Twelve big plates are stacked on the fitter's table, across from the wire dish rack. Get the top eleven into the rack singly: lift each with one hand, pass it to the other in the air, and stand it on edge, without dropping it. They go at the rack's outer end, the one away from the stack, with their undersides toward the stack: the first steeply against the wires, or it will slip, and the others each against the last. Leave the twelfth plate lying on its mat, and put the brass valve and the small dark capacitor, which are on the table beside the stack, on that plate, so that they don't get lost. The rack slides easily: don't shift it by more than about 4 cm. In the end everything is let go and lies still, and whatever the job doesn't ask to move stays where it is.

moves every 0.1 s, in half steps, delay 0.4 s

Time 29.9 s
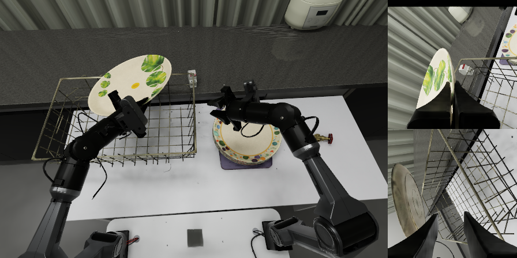C562 R516636335432555548535583456031 L464622335548526584549571450004

R552578492486520489506 L444462497492488462498
R546572494486518489500 L456470498492492464498
R548576492484520489500 L452470498494492462498
R552582490484522489500 L446468498494490458498
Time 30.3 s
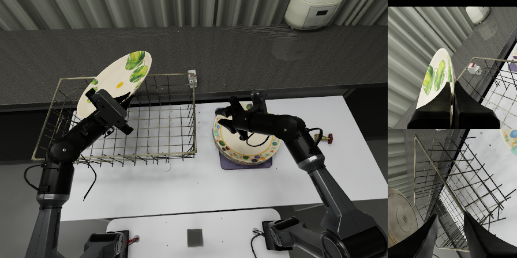C562 R523643332438559551535579450034 L454615335543520588564562455004

R546574494486518489500 L460476498494494462498
R548578492486518489500 L454478502494494460498
R553582488485520487500 L446480503492492456498
R546574492486518489500 L462486504494496462498
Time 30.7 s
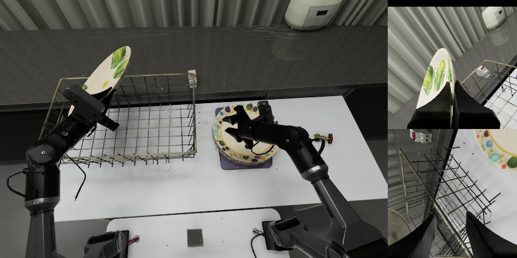C562 R530651328445564553534575443036 L443609334537515592577550461004

R551578490485518487506 L456494508492496458498
R555586487485520487506 L445500511490494453498
R547576488487518487500 L457504512492498458498
R549582486487518487500 L451512516490496455498
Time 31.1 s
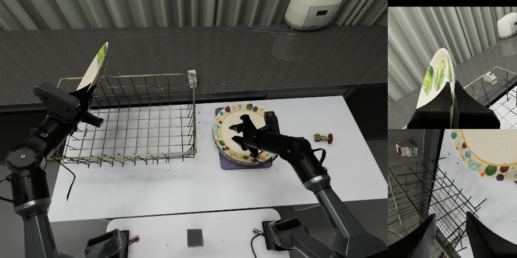C562 R536659325452569554532571438036 L432604333529510595588536470004

R555586485485520485500 L443518519490496453498
R549576488487518487500 L457518518490500457498
R551580486485518485500 L453526520490498455498
R557586485485520485500 L447530520490496451498
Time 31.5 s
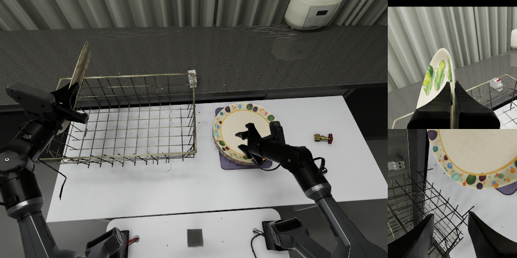C562 R542666321459572555529568433042 L422603333521507597595522477004

R549578486487516487500 L461526516492500458498
R553582484487518485505 L457538518490500453498
R557588483487520483505 L451548520488498449498
R551578486487518485500 L463544518490502455498
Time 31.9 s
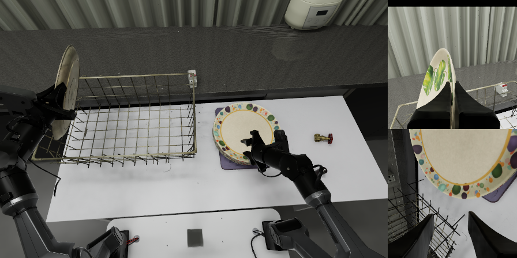C562 R549674318467576556526564428042 L412605334514508599599506485004

R551580488487518485500 L465552518488500453498
R551578490489516485500 L467554517490500455498
R551580488489516485500 L469552515490500453498
R536566492489510487500 L483540513494504464498
